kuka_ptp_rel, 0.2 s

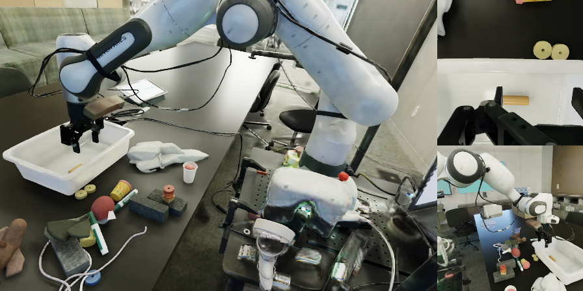R joints 14 54 -7 -78 10 131 5, 725 112 150, 1 4 -100, 6 100 4, 75. Camera 181 675 644, 16 -84 -52, -95 -28 16

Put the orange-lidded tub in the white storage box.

PTP_REL {A1 1.16, A2 -3.37, A3 0.04, A4 -6.27, A5 -0.06, A6 1.30, A7 0.44}
GRIP(75.4)
